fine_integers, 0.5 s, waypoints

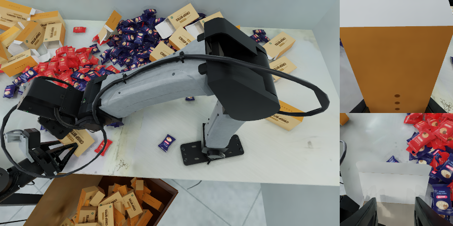R 135 25 148, 38 66 -65, 75 -63 -20, 38. L 78 26 73, 59 -72 -37, -57 -70 43, 40. Camera -122 -235 599, 43 -8 -90, -18 -98 0
13482,2495,14794,-22789,-9419,-9041,3826,7751,2635,7325,20994,-4175,11256,4005

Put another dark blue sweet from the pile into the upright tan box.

14105,-1512,20151,-24959,-8555,-6857,3834,7762,2643,7325,20999,-4168,11281,3816
